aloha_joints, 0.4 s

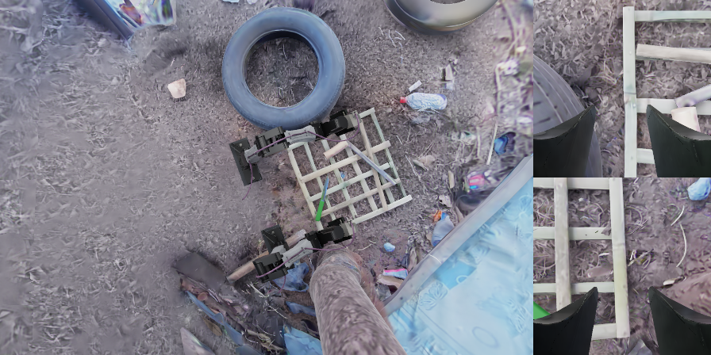R joints 4 71 27 4 7 -3, 319 -234 176, 77 -8 -63, 0 -99 13, 53. L joints -2 110 69 4 -9 3, 505 243 187, 79 13 -60, 6 -99 -13, 52. Camera 92 20 2010, -1 5 -100, 94 -35 -3
[-0.030, 1.926, 1.199, 0.068, -0.155, 0.047, 0.60, 0.063, 1.238, 0.480, 0.072, 0.125, -0.060, 0.60]

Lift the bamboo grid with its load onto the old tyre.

[-0.041, 2.144, 1.218, 0.296, -0.195, 0.046, 0.60, 0.010, 1.498, 0.337, 0.515, 0.076, -0.130, 0.60]
